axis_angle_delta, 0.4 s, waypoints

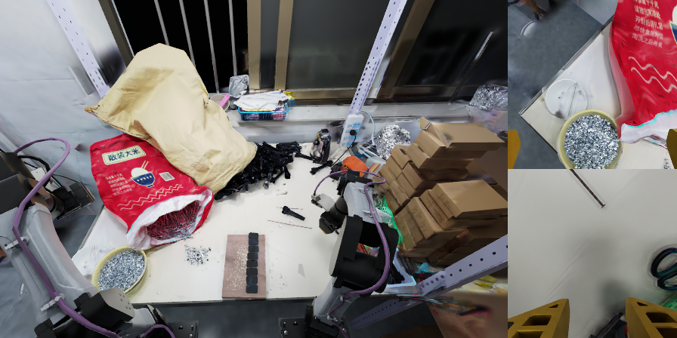R 297 -329 112, 5 11 -99, 57 -82 -6, 33. L 236 443 354, 46 41 -79, 67 -74 0, 93. Camera -91 -50 827, 69 -1 -72, -3 -100 -1

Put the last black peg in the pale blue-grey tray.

right position: 11.0 8.6 -4.2; rotation: 0.00 -0.16 0.99 25.9; gripper: 3.4
left position: 0.0 0.0 0.0; rotation: -0.73 -0.64 -0.23 0.1
